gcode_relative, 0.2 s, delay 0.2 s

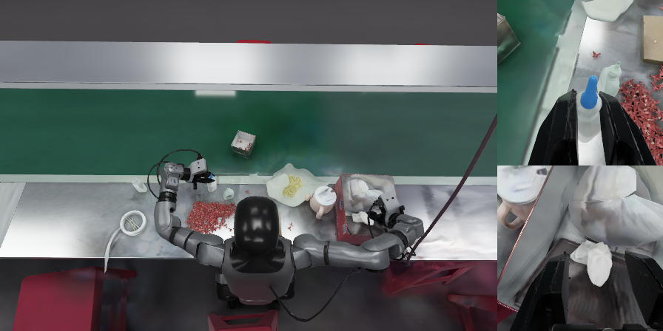R 178 -418 174, 57 22 -79, 35 -93 -1, 44. L 316 176 126, 15 -80 -58, -98 -20 1, 16. Camera -183 35 1167, 47 0 -88, 2 -100 1

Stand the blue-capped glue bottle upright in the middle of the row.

T1 G91 G1 X0.0 Y0.0 Z0.0 A0.0 B0.0 C0.0 S44.9
T2 G91 G1 X3.7 Y48.3 Z-1.9 A-0.3 B-0.3 C12.4 S0.0
